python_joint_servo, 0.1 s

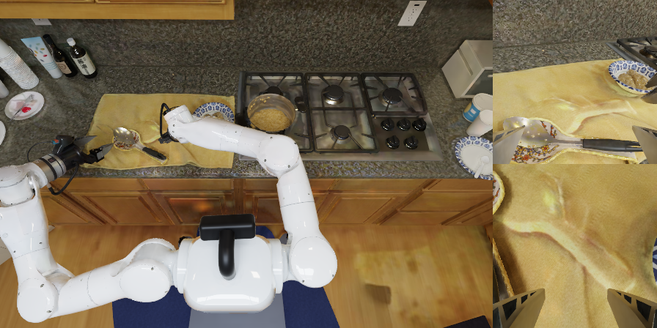R joints 13 -97 -8 -62 146 41 -51, 544 219 120, 47 29 -83, 54 -84 2, 46. L joints 131 -19 -153 -87 -55 40 -60, 463 451 212, 77 -48 -41, -48 -87 13, 85. Camera -133 -28 1075, 48 -3 -87, -5 -100 1
right.servo_j([0.232, -1.699, -0.140, -1.088, 2.542, 0.723, -0.885])
right.gripper.move(0.046)
left.servo_j([2.283, -0.332, -2.672, -1.521, -0.957, 0.690, -1.055])
left.gripper.move(0.085)

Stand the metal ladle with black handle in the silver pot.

right.servo_j([0.235, -1.720, -0.132, -1.109, 2.467, 0.740, -0.800])
